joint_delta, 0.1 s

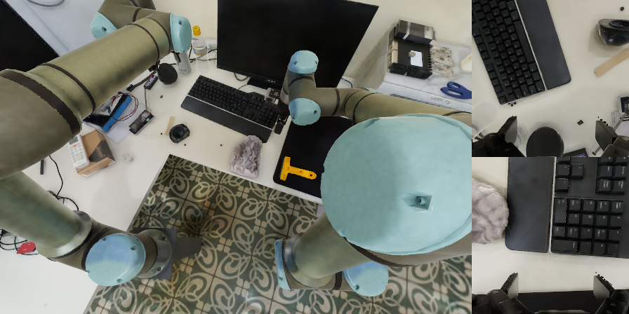R joints 90 -75 116 -131 -90 112, 502 -168 64, 0 0 -100, 93 -37 0, 87. L joints 76 -71 89 -116 -88 -59, 660 284 209, 13 1 -99, -71 70 -9, 88. Camera 60 1 763, 38 2 -92, 3 -100 -1

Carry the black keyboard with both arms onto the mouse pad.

R500500500500500500501 L510610456477486415501
